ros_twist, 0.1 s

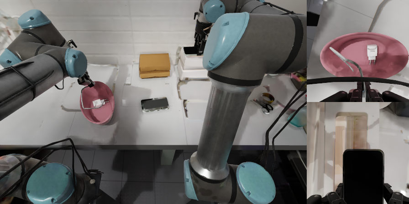R 681 -249 196, 0 0 -100, -100 -6 0, 72. L 406 278 219, 9 -25 -97, 94 35 0, 8. Camera -109 1 755, 61 0 -79, -1 -100 0

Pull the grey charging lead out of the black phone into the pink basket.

right_twist: {linear: {x: 0.000, y: 0.000, z: 0.000}, angular: {x: 0.00, y: 0.00, z: 0.00}}
right_gripper: {position: 0.031}
left_twist: {linear: {x: 0.000, y: 0.000, z: 0.000}, angular: {x: 0.00, y: 0.00, z: 0.00}}
left_gripper: {position: 0.000}
